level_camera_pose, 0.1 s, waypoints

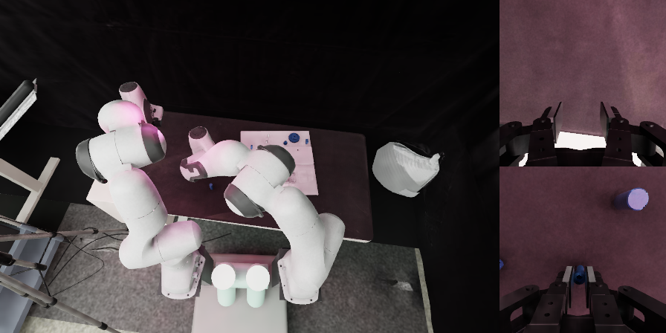R -187 1169 590, 0 100 0, -72 0 -70, 11. L -457 1088 746, 0 100 0, 2 0 -100, 36. Camera 1209, 2 88 47, 100 -2 0
R453792398500600500428500430011 L386772437500600500502500400036

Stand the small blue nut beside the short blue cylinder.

R453792398500600500428500431036 L386772437499600500502500400036
